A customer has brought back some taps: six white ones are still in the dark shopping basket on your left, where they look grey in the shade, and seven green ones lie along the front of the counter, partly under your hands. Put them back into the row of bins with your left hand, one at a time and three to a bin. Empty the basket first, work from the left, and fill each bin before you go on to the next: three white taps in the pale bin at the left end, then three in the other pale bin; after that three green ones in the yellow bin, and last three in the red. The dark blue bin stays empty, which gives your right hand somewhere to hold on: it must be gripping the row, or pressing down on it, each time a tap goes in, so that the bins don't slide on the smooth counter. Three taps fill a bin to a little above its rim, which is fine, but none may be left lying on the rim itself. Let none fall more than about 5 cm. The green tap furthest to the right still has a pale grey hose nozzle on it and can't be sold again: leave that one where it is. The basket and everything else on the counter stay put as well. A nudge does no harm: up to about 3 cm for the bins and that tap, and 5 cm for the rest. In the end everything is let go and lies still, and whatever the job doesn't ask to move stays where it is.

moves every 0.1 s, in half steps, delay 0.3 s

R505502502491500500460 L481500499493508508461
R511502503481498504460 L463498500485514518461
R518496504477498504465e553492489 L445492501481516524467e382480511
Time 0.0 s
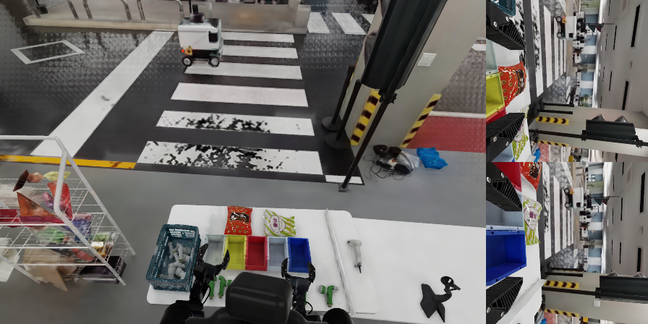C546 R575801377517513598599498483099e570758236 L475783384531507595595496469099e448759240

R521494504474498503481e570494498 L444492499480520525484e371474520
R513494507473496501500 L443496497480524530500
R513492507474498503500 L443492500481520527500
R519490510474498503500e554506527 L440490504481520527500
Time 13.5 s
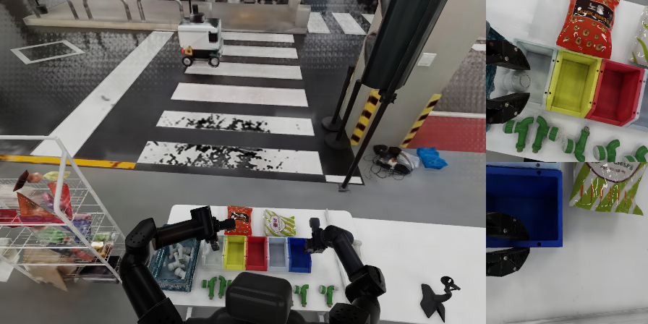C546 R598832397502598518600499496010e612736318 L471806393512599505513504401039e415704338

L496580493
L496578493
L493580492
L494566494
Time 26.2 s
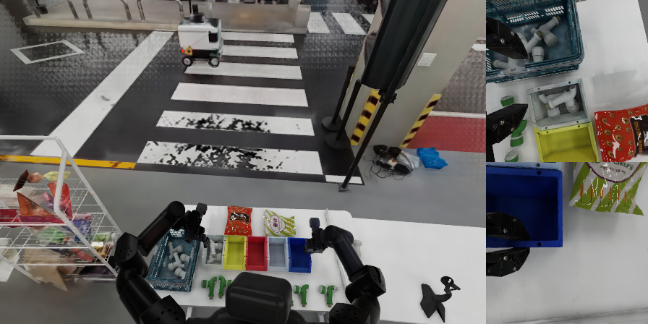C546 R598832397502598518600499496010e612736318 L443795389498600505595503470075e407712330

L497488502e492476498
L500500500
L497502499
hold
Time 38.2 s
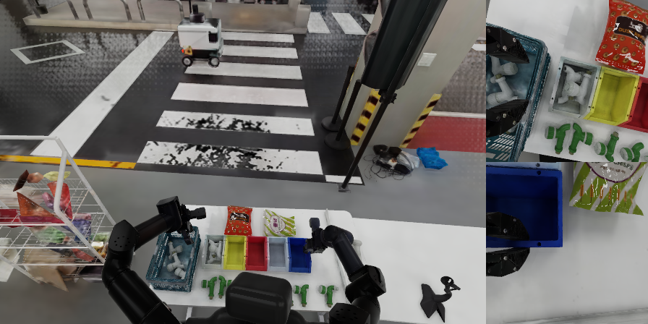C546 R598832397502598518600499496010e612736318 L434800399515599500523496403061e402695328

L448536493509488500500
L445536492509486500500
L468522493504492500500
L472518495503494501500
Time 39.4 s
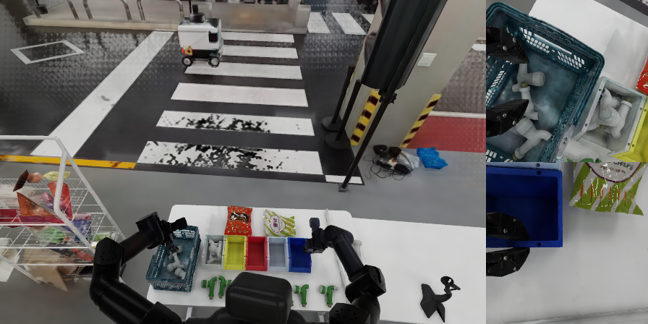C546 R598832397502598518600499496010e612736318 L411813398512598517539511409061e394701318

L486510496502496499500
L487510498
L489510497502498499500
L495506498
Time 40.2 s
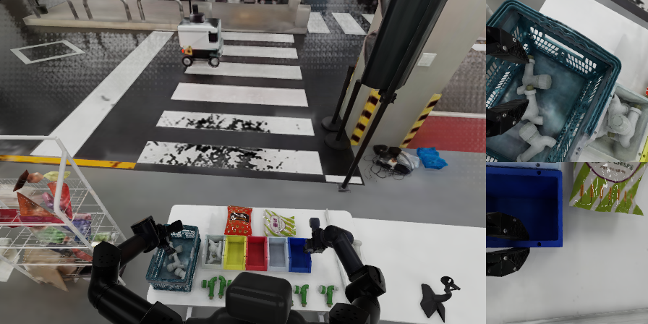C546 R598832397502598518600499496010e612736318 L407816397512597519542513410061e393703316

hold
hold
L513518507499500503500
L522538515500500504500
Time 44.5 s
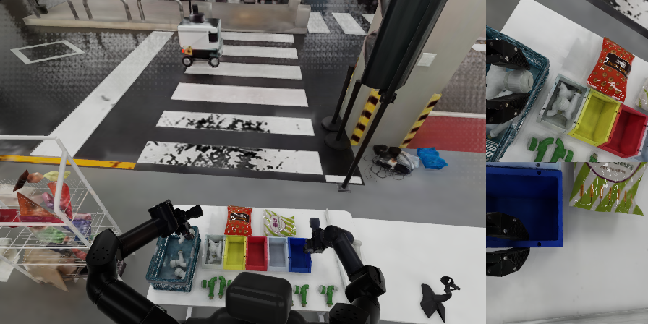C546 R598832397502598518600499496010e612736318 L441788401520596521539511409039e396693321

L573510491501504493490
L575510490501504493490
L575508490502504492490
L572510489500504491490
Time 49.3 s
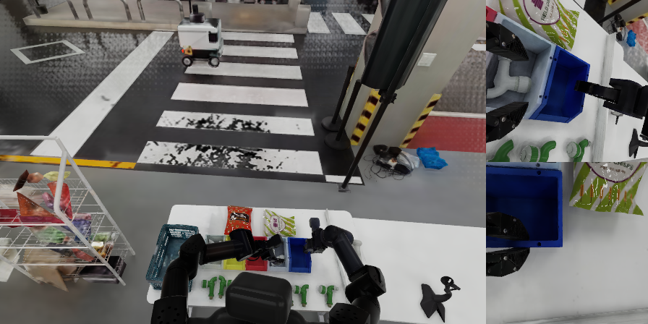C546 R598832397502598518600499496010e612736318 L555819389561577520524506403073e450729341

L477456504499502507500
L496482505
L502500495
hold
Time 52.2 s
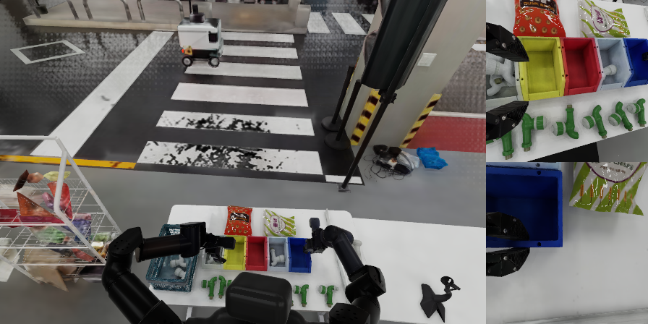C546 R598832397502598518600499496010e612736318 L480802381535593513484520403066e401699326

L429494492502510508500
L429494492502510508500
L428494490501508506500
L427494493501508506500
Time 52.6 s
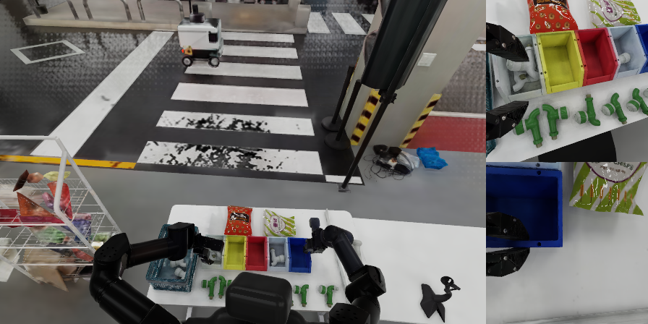C546 R598832397502598518600499496010e612736318 L465801379530595512475520405066e394696318

L425496494502510508500
L426496495502510508500
L425496494500508509500
L425496494500508509500
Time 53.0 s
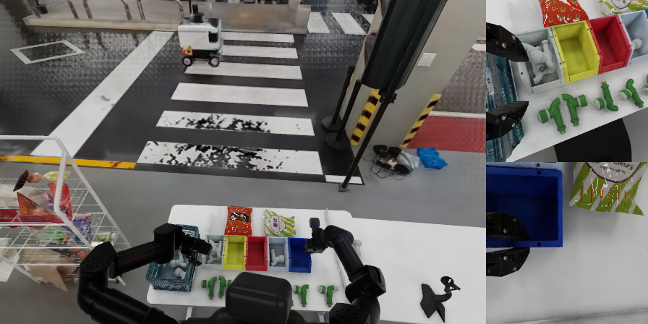C546 R598832397502598518600499496010e612736318 L450800376526596511467519408066e389695310

L426500495502510508500
L424504495502508508500
L425512494499508507500
L427516493499510507500
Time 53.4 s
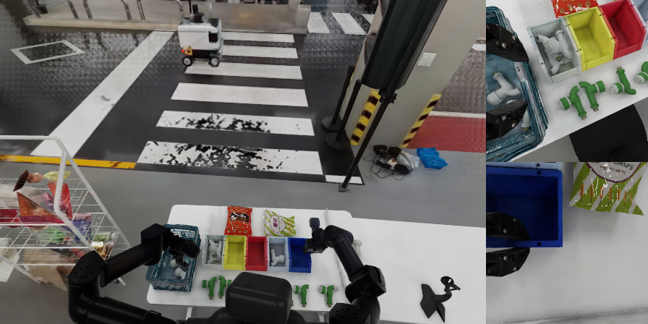C546 R598832397502598518600499496010e612736318 L436800374521597509458518411066e386696303

L430528493500510509500
L433540491500508509500
L461528492498504505500
L474532494497504504500
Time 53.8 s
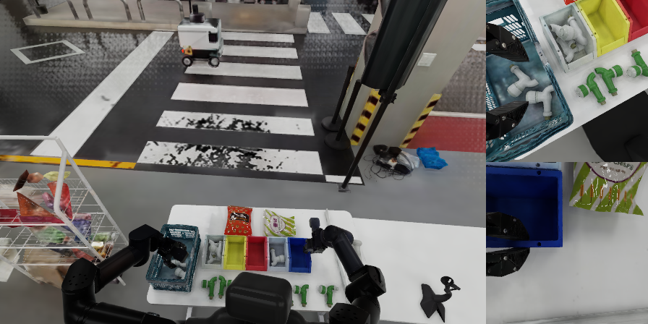C546 R598832397502598518600499496010e612736318 L422803373517598508451516414066e385696299

L480540497500508504500
L475544493498506505500
L486526492
L491520496
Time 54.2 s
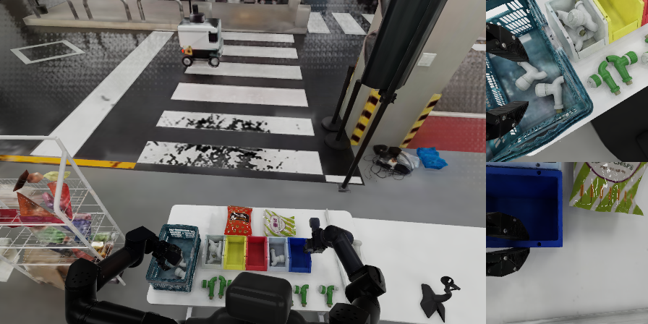C546 R598832397502598518600499496010e612736318 L416810373514599508447514417066e385697301

L495524498499502503500
L496526497
L496520497
L494518497499502503500
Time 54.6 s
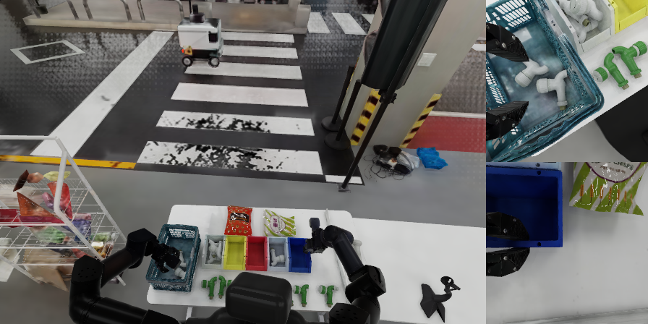C546 R598832397502598518600499496010e612736318 L414815372513599507445513417066e386698304

L495516498
L496516497
L495516498
L495512498
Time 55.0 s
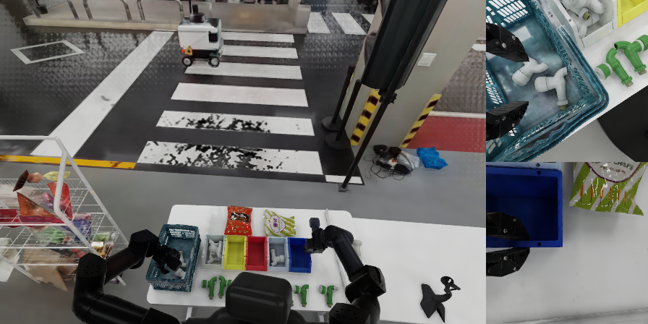C546 R598832397502598518600499496010e612736318 L414818372512599507444512418066e387699306

L496506497
hold
hold
hold
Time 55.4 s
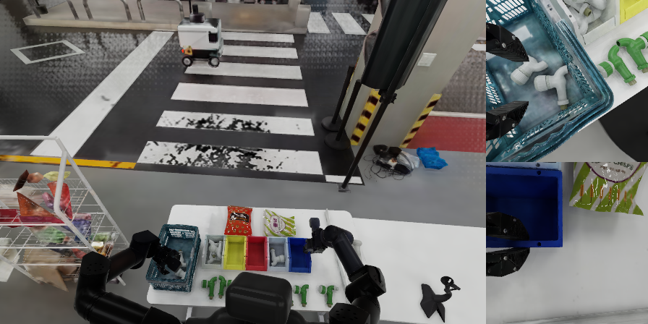C546 R598832397502598518600499496010e612736318 L414820372511599507444512418066e388700308

L508522493500498496495
L516542491500496491495
L516556484497494490500
L515560485495494491500
L509550488496496493500
L505540493498496497500
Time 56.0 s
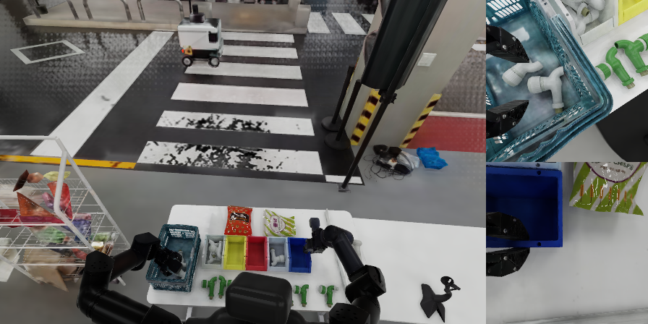C546 R598832397502598518600499496010e612736318 L417827371517598508447516416062e390702310

L501530497498496497500
L503524498
L499522503501498497500
L504522503500498496500
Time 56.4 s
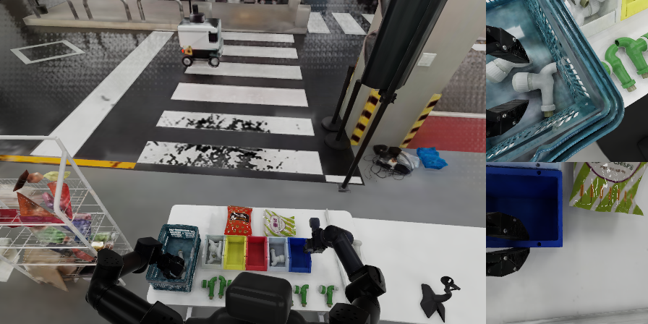C546 R598832397502598518600499496010e612736318 L419835369521598506450516415062e393706314

L501520502
L499518503
L499510503499498498463
L500504500499498498463
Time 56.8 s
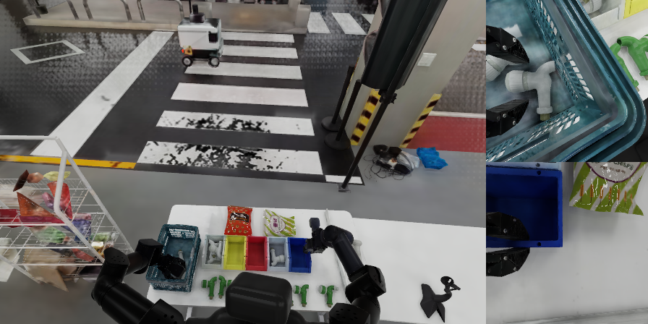C546 R598832397502598518600499496010e612736318 L419839370523597506452517414062e395709317

L499500503500500500472
L500500500500500500487
L500500500500500500486
L500500500500500500486
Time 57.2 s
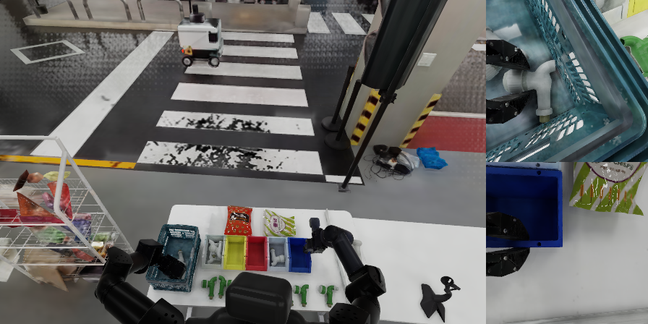C546 R598832397502598518600499496010e612736318 L419841370524597506453517414039e396710318

L491482512
L479466523
L470434537
L469410543
L486394533
L501388518
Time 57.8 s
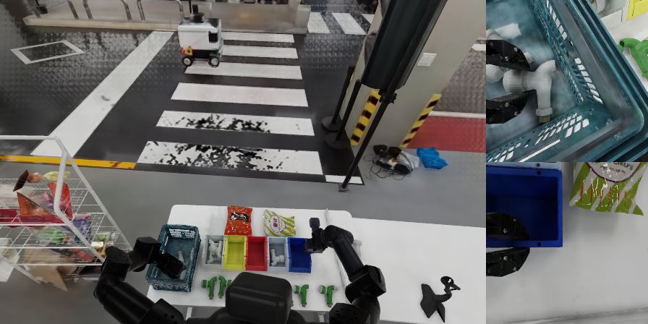C546 R598832397502598518600499496010e612736318 L416835372523597504452515414039e394707316

L513388511504498495490
L519386514504496495490
L534398515504494495490
L549412518505492493490
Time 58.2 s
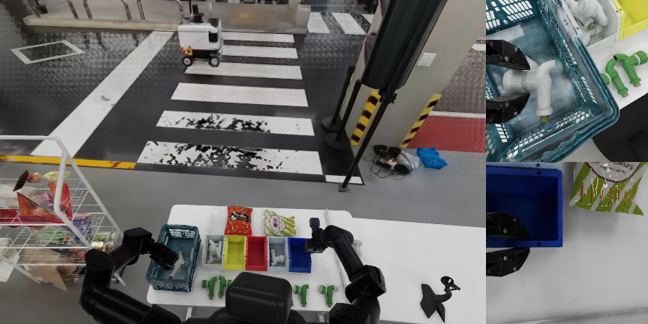C546 R598832397502598518600499496010e612736318 L413814375523597505453516413039e389700308

L536448512504496495490
L514480508
L501496502
hold
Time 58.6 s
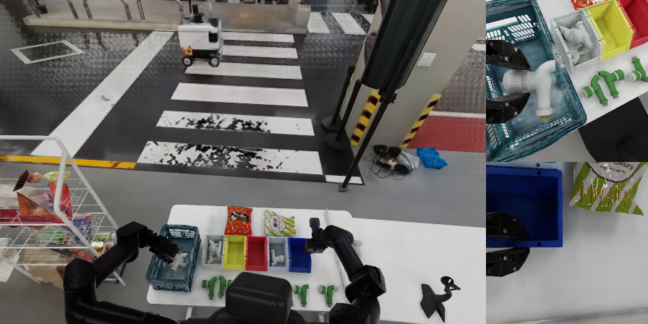C546 R598832397502598518600499496010e612736318 L420798377526596508458518411039e385696300

hold
L499496503
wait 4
L505474502
L511448503
L539462512503496496490
L563490515504494495490
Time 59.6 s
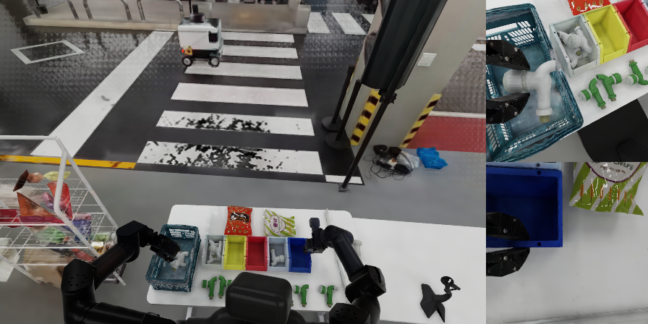C546 R598832397502598518600499496010e612736318 L420796376525596507458518411039e384696299

L573510507503496496490
L574514505500496496490
L572516506500496496490
L570516507501496497490
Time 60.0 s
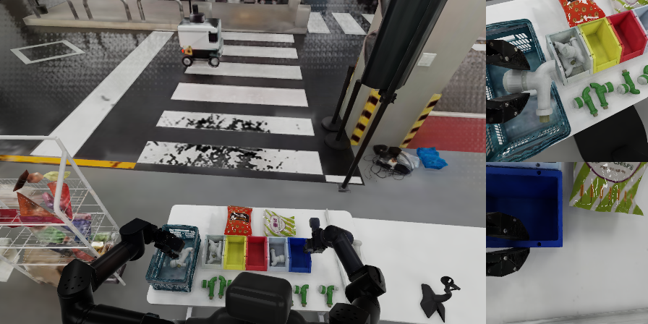C546 R598832397502598518600499496010e612736318 L429792380527596511462521410039e385695299

L570516507501496497490
L572516506501496497490
L572518506501496497490
L571518504500496496490
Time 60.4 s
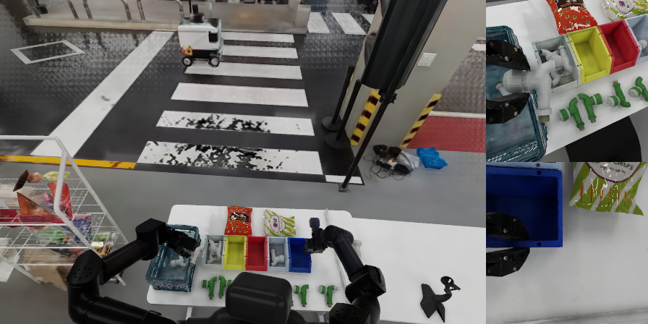C546 R598832397502598518600499496010e612736318 L443795382529595513466523409039e387695306

L571516504500496496490
L569516505501496497490
L572516506501496497490
L570518507501496497490
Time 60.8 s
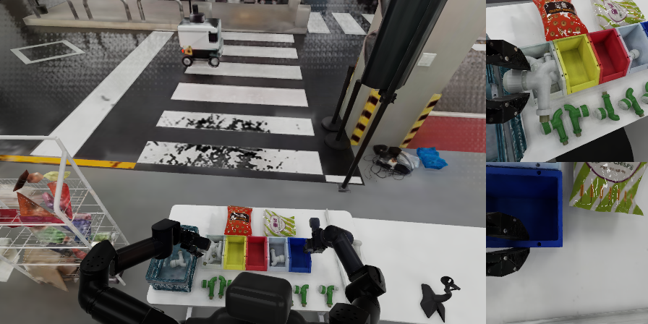C546 R598832397502598518600499496010e612736318 L457797384530594516470525408039e392695315

L570518507501496497490
L570516507500494496490
L570516507500494496490
L567516509501496497490
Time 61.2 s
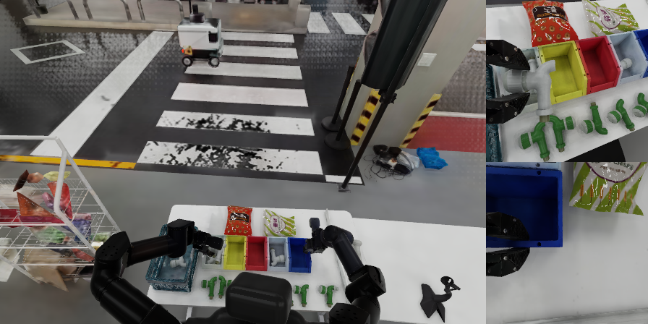C546 R598832397502598518600499496010e612736318 L471800387532593518474527407039e398697323

L567518509501496497490
L568518510503494496490
L568518510503494496490
L568516508500494496490
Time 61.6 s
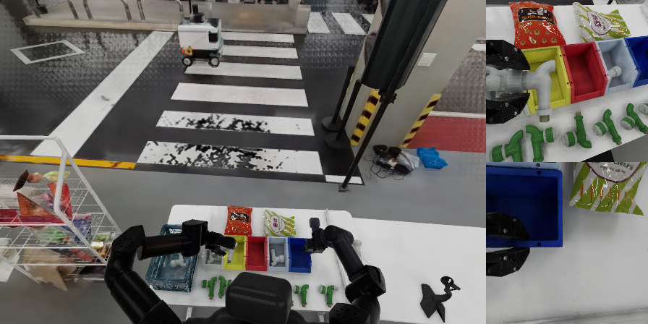C546 R598832397502598518600499496010e612736318 L485803389533592520479528407039e406700332

L567516509500494496490
L568516510501494497490
L568518510501494497490
L569516509500494496490
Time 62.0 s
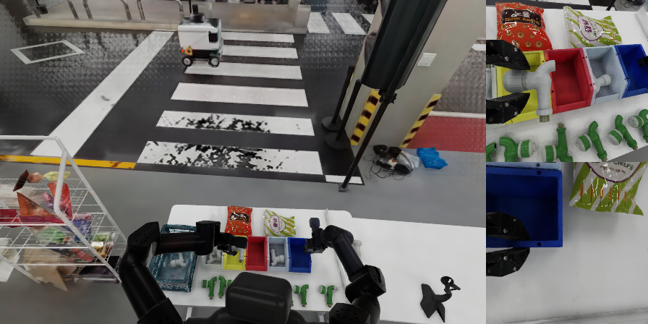C546 R598832397502598518600499496010e612736318 L499805391535591523483530406039e416704338

L568518510500494496490
L568518510503494496490
L567518509501492497490
L567518509500494496490
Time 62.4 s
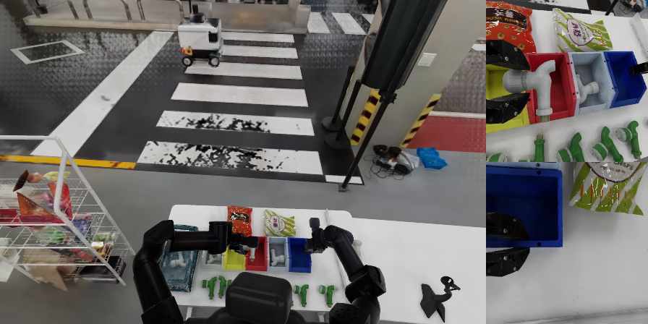C546 R598832397502598518600499496010e612736318 L513808393536590525488531406039e426709343

L569516512500494496490
L565518509500492496490
L569516509500494496490
L567518509501494497490
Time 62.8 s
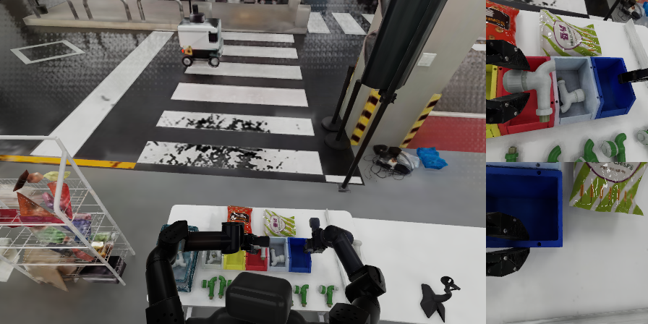C546 R598832397502598518600499496010e612736318 L527811396537588528493533406039e438715345

L566518511501492497490
L567520509500492496490
L555534508500494496490
L549546505500494496490
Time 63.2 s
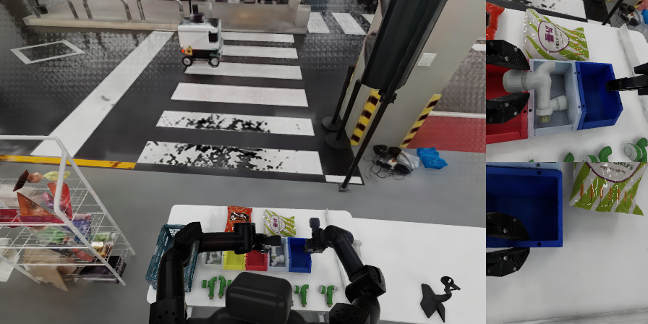C546 R598832397502598518600499496010e612736318 L541814398539587530498534406039e451720346

L523562503
L506572499
L494566497
L496554493
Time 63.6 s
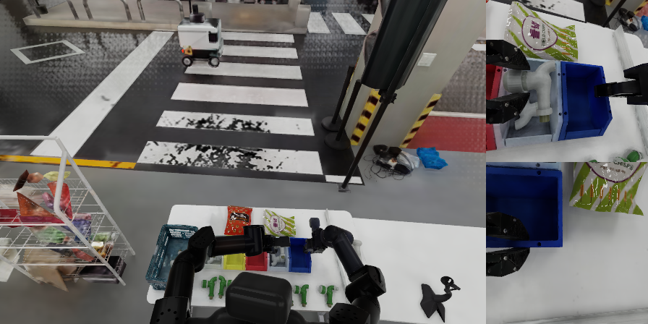C546 R598832397502598518600499496010e612736318 L551821400540586532502535406039e461725343

L500526496500500500515e507524484
L498510497500500500515e499516489
L502500495499498498513
L501498493497498499505
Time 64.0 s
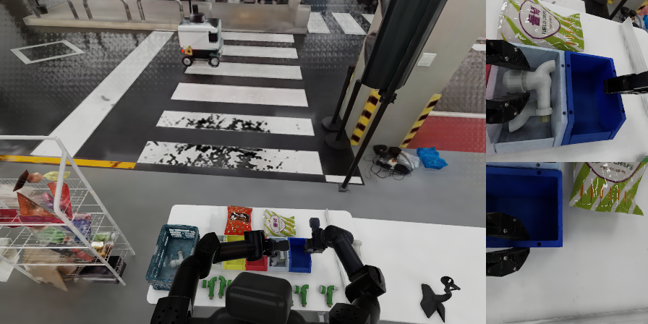C546 R598832397502598518600499496010e612736318 L551831400540586533502535406040e465730341

L501482486
L501466481
L505444484498500501522
L504434482497500504522
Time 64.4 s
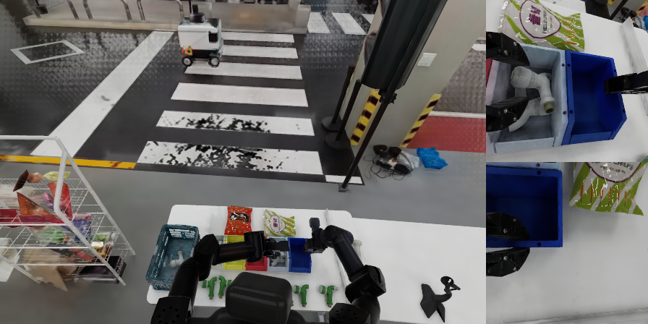C546 R598832397502598518600499496010e612736318 L550829398539586532503534406052e464731341

L484426493496500505517
L465426499494498506506
L452430509495496507500
L458434503496498505500
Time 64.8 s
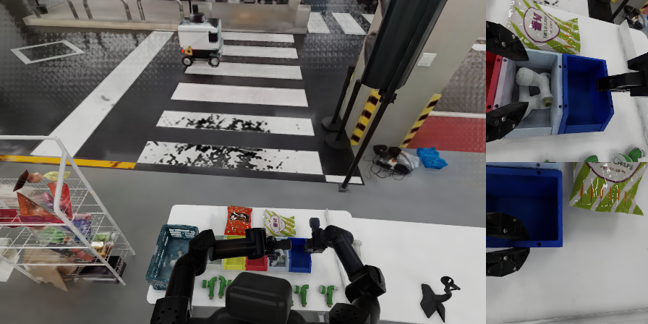C546 R598832397502598518600499496010e612736318 L549817395537588530503531405073e459725344

L476462502e475484505
L495488503
L503504494
L501504493
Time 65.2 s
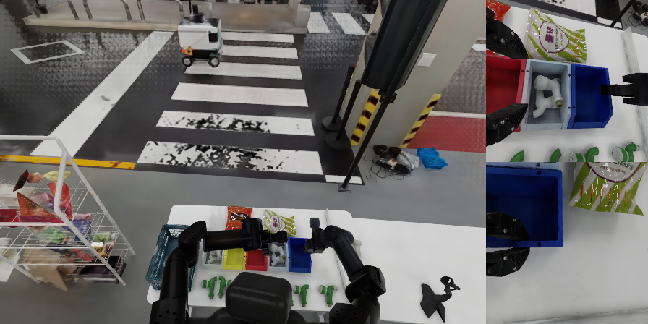C546 R598832397502598518600499496010e612736318 L540805397533590529504529404074e453719347

L502504495
L500504496
L501504497
hold
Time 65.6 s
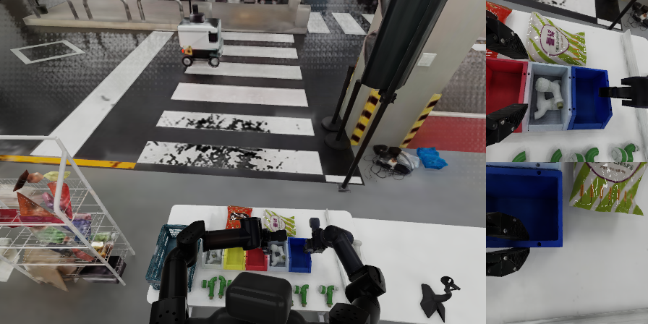C546 R598832397502598518600499496010e612736318 L541805396533590528504529404074e452718347

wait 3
L472496495497488499473
L445492492495478498473
L432492490494474497479
L436492488494474494493
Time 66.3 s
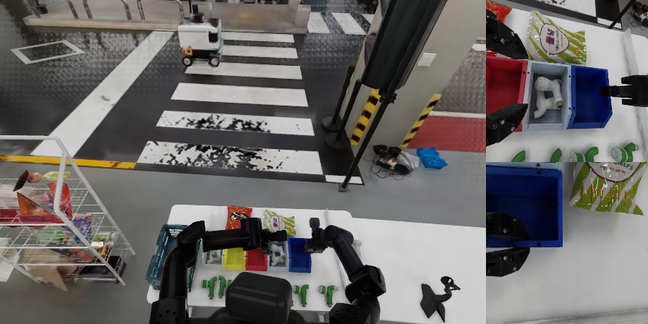C546 R598832397502598518600499496010e612736318 L539805396532590529507528404069e450720346

L434494484494474494500
L434494484495472496500
L435492486495472496500
L435492486494474494500e449508478
